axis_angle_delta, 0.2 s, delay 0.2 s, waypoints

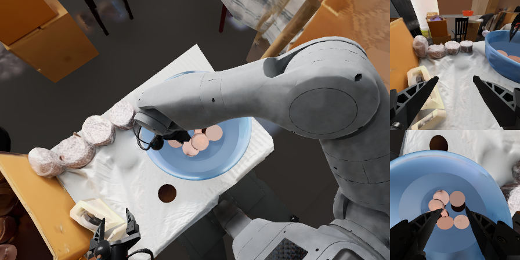R 440 -17 166, -1 -1 -100, 93 36 -2, 59. L 354 296 168, 77 -24 -59, -29 -96 1, 82. Camera 268 23 831, 20 -17 -97, -65 -76 0

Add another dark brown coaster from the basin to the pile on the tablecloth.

right position: 0.2 -0.3 -0.6; rotation: 0.13 -0.74 -0.67 0.9; gripper: 8.2
